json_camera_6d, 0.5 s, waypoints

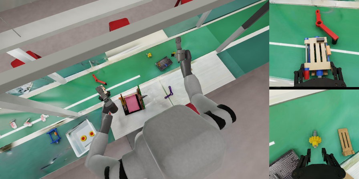R 378 -327 1096, 17 -31 94, 98 -9 -20, 30. L -267 42 1020, -43 -33 84, 80 -58 18, 68. Camera 1014, 0 -29 -96
{"right": {"position": [0.378, -0.327, 1.096], "rotation": [-0.145, -0.947, -0.286, 0.975, -0.088, -0.204], "gripper": 0.030}, "left": {"position": [-0.267, 0.042, 1.020], "rotation": [-0.430, -0.748, -0.505, 0.796, -0.578, 0.179], "gripper": 0.068}}

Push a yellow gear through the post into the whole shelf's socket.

{"right": {"position": [0.381, -0.328, 1.120], "rotation": [-0.130, -0.946, -0.296, 0.974, -0.066, -0.216], "gripper": 0.031}, "left": {"position": [-0.267, 0.042, 1.020], "rotation": [-0.429, -0.749, -0.505, 0.797, -0.577, 0.179], "gripper": 0.027}}
